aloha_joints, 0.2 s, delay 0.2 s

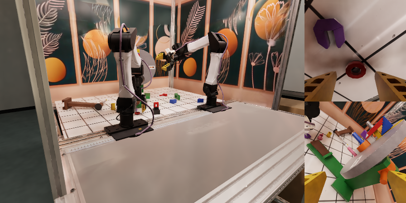R joints 5 82 66 -23 -64 -78, 344 -136 278, 29 91 -28, 76 -4 64, 92. L joints -42 80 39 -49 1 -2, 144 172 25, -1 -1 -100, -65 -76 1, 56. Camera -667 608 328, 80 -54 -26, -55 -83 0
[-0.737, 1.392, 0.675, -0.854, 0.010, -0.027, 0.60, 0.081, 1.440, 1.156, -0.394, -1.119, -1.360, 0.99]

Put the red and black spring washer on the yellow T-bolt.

[-0.740, 1.417, 0.659, -0.809, 0.001, -0.052, 0.61, 0.081, 1.440, 1.156, -0.394, -1.119, -1.360, 1.00]
